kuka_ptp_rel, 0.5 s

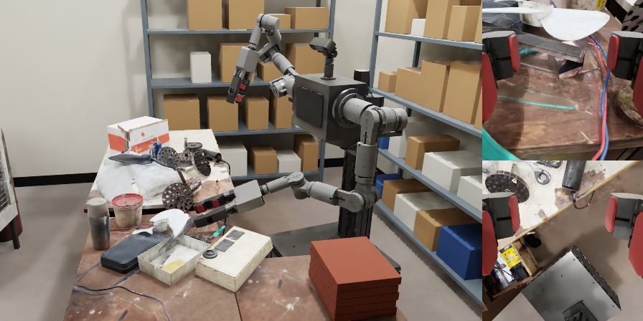R joints 71 29 158 106 120 -106 -92, 272 -503 396, 33 1 -94, -65 -72 -24, 106. L joints -92 -87 156 -90 63 54 -77, 650 99 52, 91 -24 -34, -27 -96 -5, 106. Camera 1026 1679 889, -32 -88 -34, -94 34 0

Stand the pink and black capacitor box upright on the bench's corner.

L: PTP_REL {A1 0.71, A2 -6.96, A3 -7.67, A4 11.23, A5 10.32, A6 -9.27, A7 -5.73}
